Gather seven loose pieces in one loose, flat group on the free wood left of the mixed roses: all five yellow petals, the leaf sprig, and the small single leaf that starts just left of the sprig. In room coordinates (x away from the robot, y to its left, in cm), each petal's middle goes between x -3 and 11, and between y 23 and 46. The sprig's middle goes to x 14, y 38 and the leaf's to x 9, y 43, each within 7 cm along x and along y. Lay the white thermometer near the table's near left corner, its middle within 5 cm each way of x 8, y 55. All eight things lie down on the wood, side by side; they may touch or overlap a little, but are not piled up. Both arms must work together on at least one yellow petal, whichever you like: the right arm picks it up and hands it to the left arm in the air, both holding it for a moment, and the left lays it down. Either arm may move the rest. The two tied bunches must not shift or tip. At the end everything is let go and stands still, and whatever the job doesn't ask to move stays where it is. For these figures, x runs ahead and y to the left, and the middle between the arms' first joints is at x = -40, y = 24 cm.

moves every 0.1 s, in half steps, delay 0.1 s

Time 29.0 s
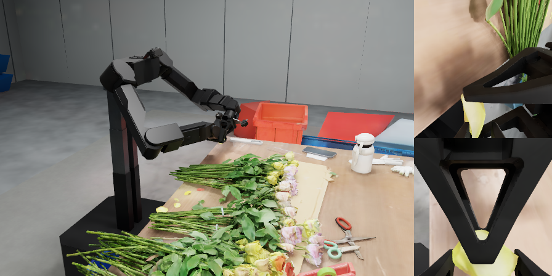C520 R518669724541556572587500450046e444636635 L518666724462565435467424444015e501636824

L501502502500500500493
L498500501500500500495
L498500501500500500495
L497498499500500500495
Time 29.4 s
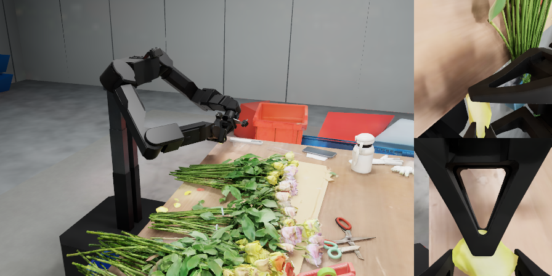C520 R518669724541556572587500450046e444636635 L519666724462566435467425443006e501636824

hold
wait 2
L497498499500502500505
hold
R501500502500500500520
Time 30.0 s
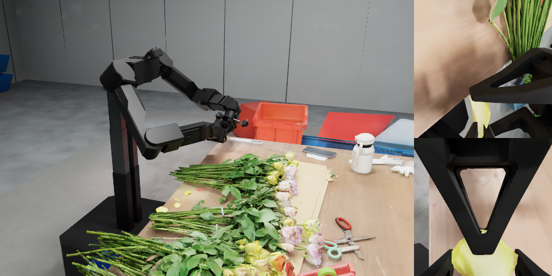C520 R518669724541556572587500450046e444636635 L519666724462566435467425443004e501635825

R501500502500500500520
R501498502500500500513 L500500500500500500505
hold
hold
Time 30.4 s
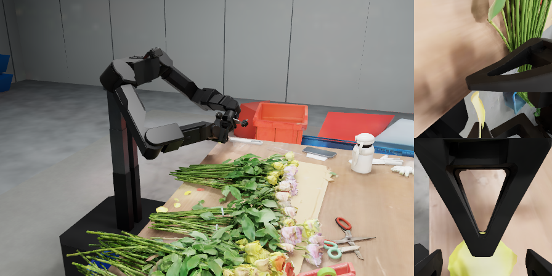C520 R518669725541556572587500450065e444636635 L519666724462566435467425443001e501635825

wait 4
R491490488
R485480476
R470472443498500501500
R459464406494502502500
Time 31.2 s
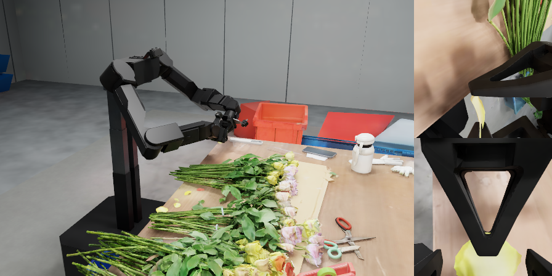C520 R518668725541556572587501450065e444636635 L519666724462566435467425443001e501635825

R456482369484504504500 L506502517
R455496361479500506500 L512506534e498480530
R452502358476500511500 L524518566e491472550
R453502355474502512500e428444443 L536532591504496500500
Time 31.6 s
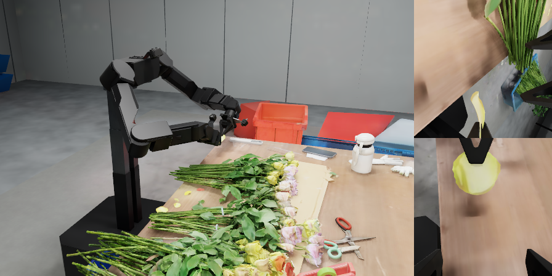C520 R508667702536565567587501451065e431627622 L519666727461564434466424445001e500634827

R449498357474500510500e426444450 L532544582503494501500
R450494359478502510500 L521560569503494503500
R450496352476504511500 L507576548505496507500
R455494344474506512500 L505578537505496507500
